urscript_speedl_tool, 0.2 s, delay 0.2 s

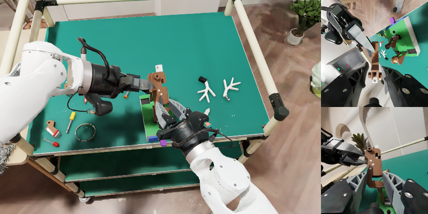R 11 573 359, -52 6 85, 80 40 46, 36. L -32 532 380, 81 54 24, -59 69 42, 32. Camera 746, 1 86 51, 100 -1 0

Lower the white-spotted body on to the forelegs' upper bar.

speedl(in_tool([0.000, 0.000, 0.000, 0.00, 0.00, 0.00]), a=5) # right
rq_move(254) # right
speedl(in_tool([0.002, 0.003, 0.022, -0.02, 0.01, 0.01]), a=5) # left
rq_move(156) # left
